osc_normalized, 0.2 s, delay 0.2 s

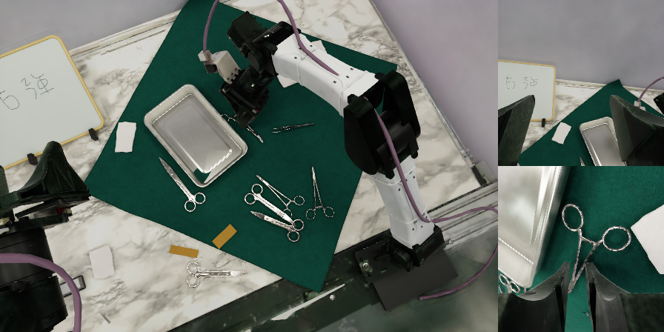R 426 -108 22, -3 53 -85, 59 -68 -44, 20. L 358 222 372, 99 -8 12, -10 -97 24, 88. Camera 155 -2 774, 21 -9 -97, -40 -91 0

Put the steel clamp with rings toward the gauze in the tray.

[-0.015, -0.002, 0.007, -0.128, -0.079, -0.130, 0.41, 0.000, 0.000, 0.000, 0.000, 0.000, 0.000, -1.00]
